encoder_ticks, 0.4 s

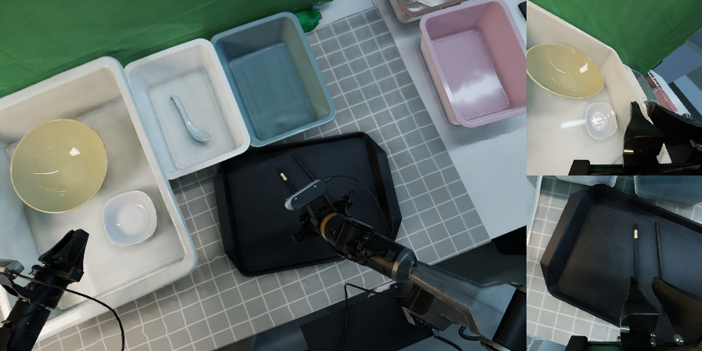R joints 37 82 -45 -15 36 33, 262 -132 85, 36 10 -93, 26 -97 0, 31. L joints 38 84 -52 -78 66 71, 360 322 227, 75 -56 -34, -29 -75 60, 22. Camera 217 0 982, 17 -7 -98, -34 -94 0
2468,2985,1536,1882,2453,2422,31,2482,3000,1458,1156,2800,2850,22

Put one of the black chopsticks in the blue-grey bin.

2474,2952,1588,1867,2435,2441,32,2482,3000,1458,1155,2800,2850,23
